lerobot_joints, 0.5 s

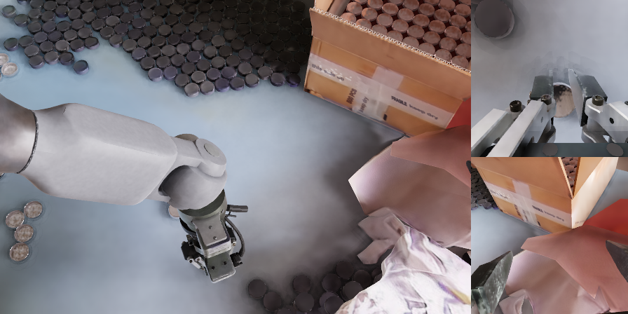R joints -40 -7 0 120 99 -24 12, 532 -321 265, 77 24 -60, 30 -96 0, 88. L joints -47 -67 111 -101 -26 -8 44, 350 89 21, -21 -13 -97, -52 85 0, 16. Camera 114 13 957, 46 8 -89, 17 -99 0
{"right_j1.pos": -39.7, "right_j2.pos": -7.2, "right_j3.pos": 0.3, "right_j4.pos": 120.0, "right_j5.pos": 98.5, "right_j6.pos": -23.9, "right_j7.pos": 12.5, "right_grip.pos": 100, "left_j1.pos": -46.6, "left_j2.pos": -67.2, "left_j3.pos": 110.6, "left_j4.pos": -101.1, "left_j5.pos": -25.5, "left_j6.pos": -7.7, "left_j7.pos": 43.8, "left_grip.pos": 18}

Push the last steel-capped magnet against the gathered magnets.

{"right_j1.pos": -39.7, "right_j2.pos": -7.2, "right_j3.pos": 0.3, "right_j4.pos": 120.0, "right_j5.pos": 98.5, "right_j6.pos": -23.9, "right_j7.pos": 12.5, "right_grip.pos": 100, "left_j1.pos": -44.2, "left_j2.pos": -67.7, "left_j3.pos": 111.1, "left_j4.pos": -98.2, "left_j5.pos": -25.0, "left_j6.pos": -8.9, "left_j7.pos": 43.4, "left_grip.pos": 17}
